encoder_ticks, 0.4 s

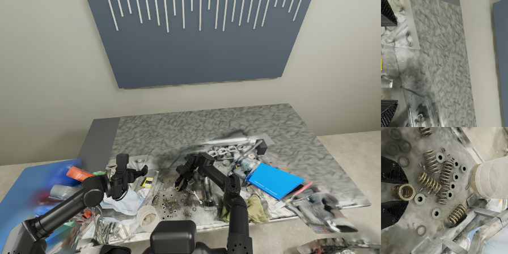R joints -76 -18 85 -51 -26 -12 84, 471 8 57, -41 49 -77, 77 64 0, 26. L joints 16 107 44 -133 143 30 53, 478 228 364, 81 -10 -58, -15 -99 -3, 105. Camera -83 -59 1214, 70 -3 -71, -6 -100 -2
1181,1847,3019,1467,1753,1909,3007,26,2234,3269,2550,537,3673,2385,2655,105

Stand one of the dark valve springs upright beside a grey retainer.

1183,1846,3015,1471,1757,1904,3009,15,2234,3269,2550,537,3673,2385,2655,105
